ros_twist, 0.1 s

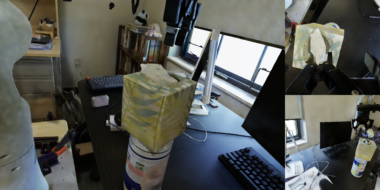R 351 17 403, -11 -1 -99, 85 52 -10, 60. Camera 91 -337 467, 44 79 -43, 89 -43 13

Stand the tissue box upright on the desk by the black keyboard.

twist: {linear: {x: 0.009, y: -0.050, z: -0.004}, angular: {x: -0.09, y: 0.04, z: -0.41}}
gripper: {position: 0.060}
